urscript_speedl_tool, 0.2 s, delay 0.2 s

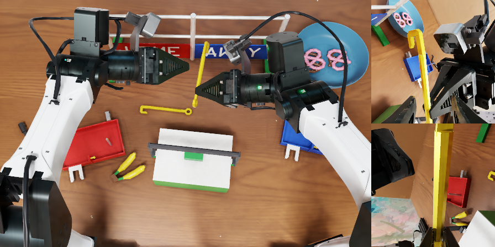R 30 677 310, -91 39 13, 41 87 26, 8. L -15 636 346, 94 32 15, 35 -82 -46, 31. Camera 901, -1 94 33, 100 1 0

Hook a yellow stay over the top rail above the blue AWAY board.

speedl(in_tool([0.000, 0.000, 0.000, 0.00, 0.00, 0.00]), a=5) # right
rq_move(255) # right
speedl(in_tool([-0.003, 0.000, 0.040, 0.00, -0.01, -0.01]), a=5) # left
rq_move(171) # left
